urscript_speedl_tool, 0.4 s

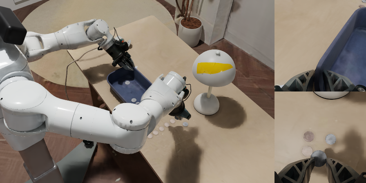R 170 1024 788, 22 95 22, 72 0 -70, 23. L -28 1039 1101, 65 71 -28, -36 -4 -93, 11. Camera 1086, 0 74 67, 100 0 0

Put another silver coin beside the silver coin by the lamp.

speedl(in_tool([-0.020, 0.036, 0.063, 0.00, 0.00, 0.00]), a=5) # right
rq_move(208) # right
speedl(in_tool([0.000, 0.000, 0.000, 0.00, 0.00, 0.00]), a=5) # left
rq_move(245) # left
